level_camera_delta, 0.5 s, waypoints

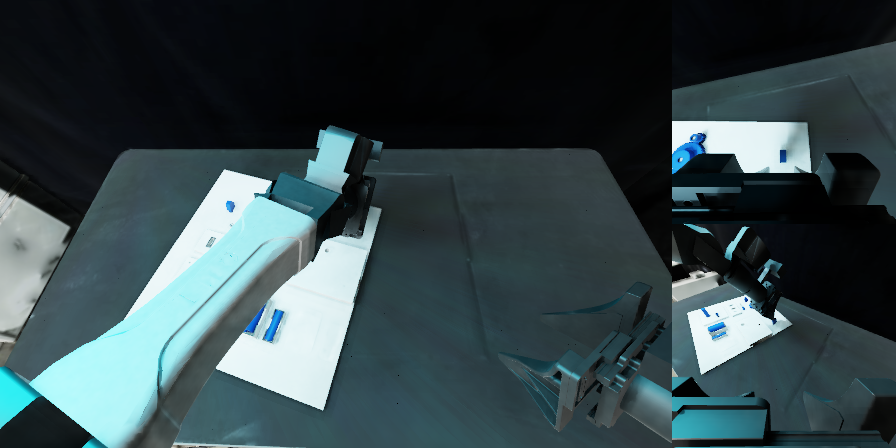R 218 369 54, -48 53 70, 83 0 56, 73. L 3 466 276, 19 78 60, 95 0 -30, 37. Camera 530, -2 86 51, 100 3 0

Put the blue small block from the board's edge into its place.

R499500500499501500500 L509513521502500499501
